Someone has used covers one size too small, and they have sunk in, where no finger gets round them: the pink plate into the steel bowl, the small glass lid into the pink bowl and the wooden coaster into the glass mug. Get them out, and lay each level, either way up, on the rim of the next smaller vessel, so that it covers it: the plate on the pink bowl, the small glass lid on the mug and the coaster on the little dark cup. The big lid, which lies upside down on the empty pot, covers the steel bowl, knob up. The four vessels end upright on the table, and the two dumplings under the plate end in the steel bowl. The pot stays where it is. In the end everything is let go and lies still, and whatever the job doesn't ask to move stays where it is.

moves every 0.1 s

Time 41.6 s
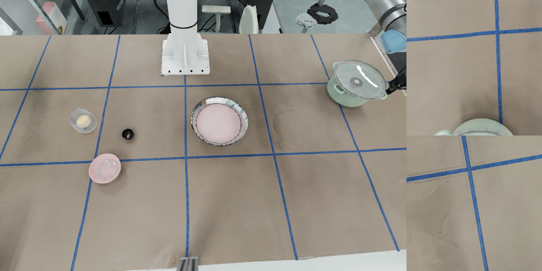C566 R290657342495600509401494512088 L696649363509599506400509501087

R500500500500500500478
R500499500500500500478
R500499500500500500460
R500499500500500500460
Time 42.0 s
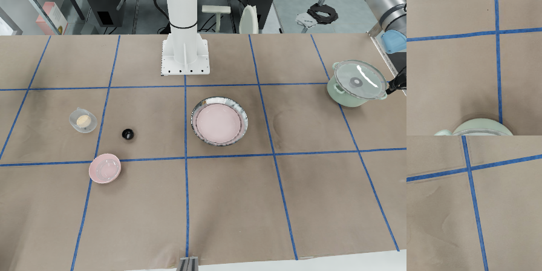C566 R290657342495600509401494512071 L696649363509599506400509501087

R500499500500500500469
R500499500500500500479
R500499500500500500490
hold
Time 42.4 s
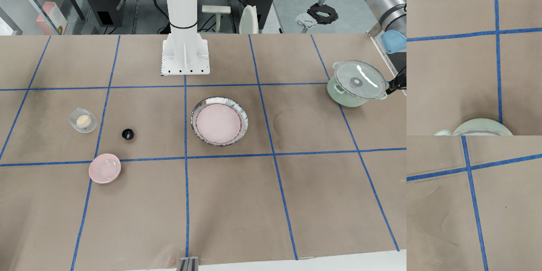C566 R290657343495599509401494512046 L696649363509599506400509501087

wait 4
R503502500500499501500
R509509502499496503500
R520519505497491505500
R534530509495485507500
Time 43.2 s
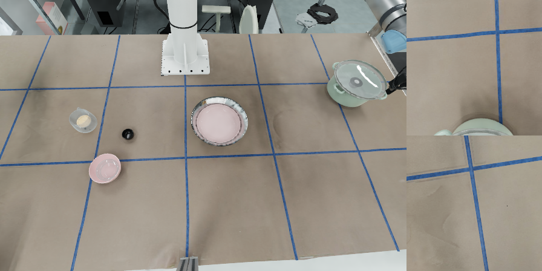C566 R292659343493599508401492509045 L696649363509599506400509501087

R549539514493480509500
R566543519490475508500
R582544525487472506500
R597540532484471502500
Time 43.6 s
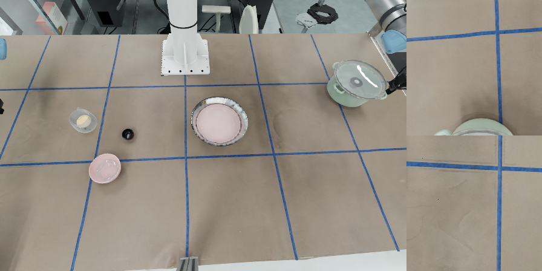C566 R306669346485599498402485490045 L696649363509599506400509501087

R609532540483471497500
R616522548482472491500
R618511554483475486500
R591504544488482488500
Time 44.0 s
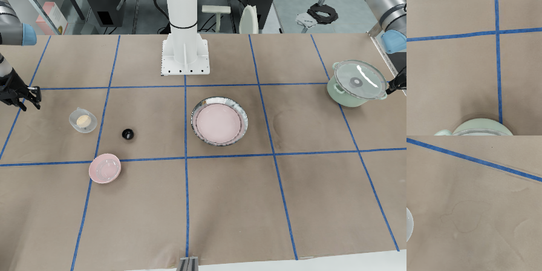C566 R333675356492598480406486469045 L696649363509599506400509501087

R586497545490485485500
R577492544492488485500
R569489542494490485500
R555489535496492487500
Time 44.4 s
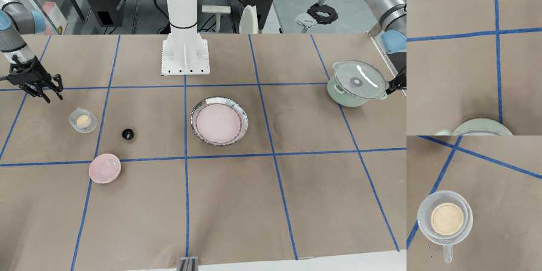C566 R352674366506596473409495460045 L696649363509599506400509501087

R537492525498495491500
R522495516499497494500
R511497509499498497500
R505499505
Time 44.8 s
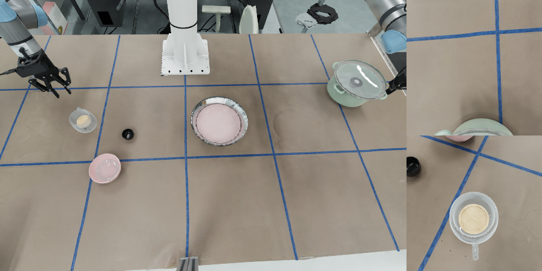C566 R359672371513595472410500457045 L696649363509599506400509501087

R501500503
hold
hold
hold
